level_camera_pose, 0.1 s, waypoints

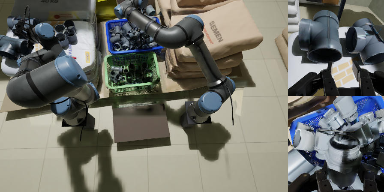R -14 984 1028, 28 96 8, -13 12 -98, 56. L -683 783 670, -73 60 34, 24 -25 94, 42. Camera 1256, 1 93 36, 100 -1 0
R497746507528596508487512402056 L329696418427560534524475594042

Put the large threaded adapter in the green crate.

R496743507528596508487512402016 L329696417428560534524475594042
